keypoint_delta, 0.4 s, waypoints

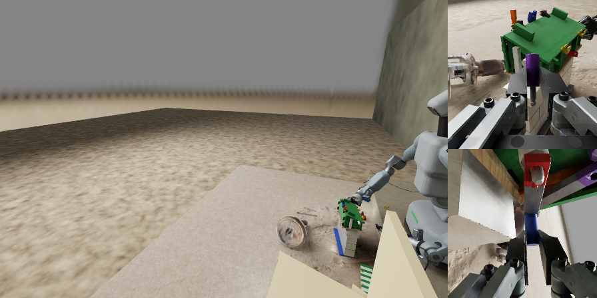R 988 997 1681, -89 22 -39, -30 -94 17, 13. L 983 878 1239, -29 16 94, 96 6 29, 12. Camera 1219, 0 28 96, 100 0 0

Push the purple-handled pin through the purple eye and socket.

R500507502488457505502479499 L500500500488500496512501503
